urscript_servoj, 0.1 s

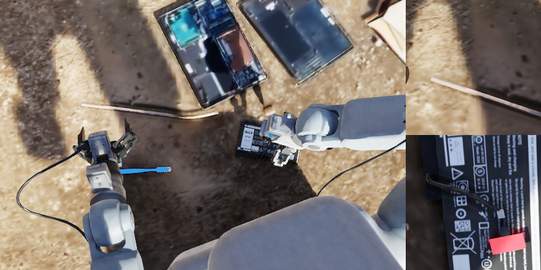R joints -28 35 -64 100 52 -39 8, 253 -200 51, 9 15 -98, 83 -56 -1, 101. L joints 92 -76 -29 -116 -11 30 1, 426 207 242, 82 -13 -56, -14 -99 2, 101. Camera 130 62 1452, 15 -6 -99, -35 -94 0
servoj([-0.4969, 0.6068, -1.1220, 1.7487, 0.9047, -0.6885, 0.1474]) # right
rq_move(0) # right
servoj([1.5977, -1.3303, -0.5008, -2.0258, -0.1971, 0.5156, 0.0211]) # left
rq_move(0) # left

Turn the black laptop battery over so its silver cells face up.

servoj([-0.4837, 0.6080, -1.1386, 1.7471, 0.9102, -0.6824, 0.1518]) # right
